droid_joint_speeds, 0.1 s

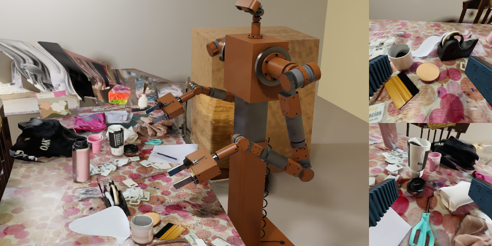R joints 71 -68 -82 -128 16 43 -7, 382 -382 166, 92 2 -39, 12 -96 25, 88. L joints -75 -88 108 -133 16 52 -13, 499 347 172, 91 -10 -39, -10 -100 2, 88. Camera 945 1677 904, -32 -88 -34, -94 34 0

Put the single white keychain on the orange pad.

[0.01, 0.05, 0.01, 0.05, 0.04, -0.04, 0.01, 0.00, -0.54, -0.08, 0.35, 0.74, -0.51, 0.06, 0.40, 0.00]
